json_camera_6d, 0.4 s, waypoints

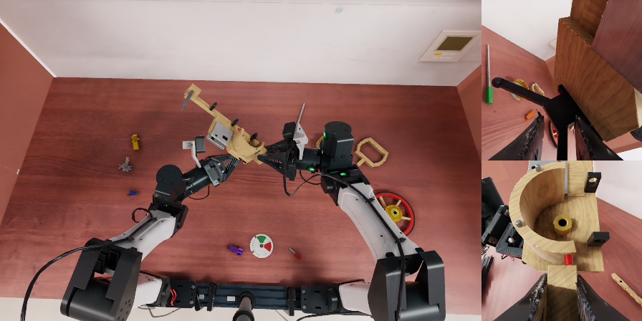R 58 -17 740, -95 -13 27, 27 -77 58, 20. L -14 -9 758, 85 -49 18, 25 8 -96, 24. Camera 934, -1 -38 -93
{"right": {"position": [0.058, -0.017, 0.740], "rotation": [-0.136, -0.627, -0.767, 0.271, -0.768, 0.580], "gripper": 0.020}, "left": {"position": [-0.014, -0.009, 0.758], "rotation": [-0.457, -0.868, -0.192, 0.252, 0.081, -0.964], "gripper": 0.024}}

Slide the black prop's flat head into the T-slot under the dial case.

{"right": {"position": [0.057, -0.014, 0.739], "rotation": [-0.141, -0.626, -0.767, 0.261, -0.771, 0.581], "gripper": 0.000}, "left": {"position": [-0.014, -0.006, 0.764], "rotation": [-0.452, -0.870, -0.197, 0.261, 0.082, -0.962], "gripper": 0.024}}
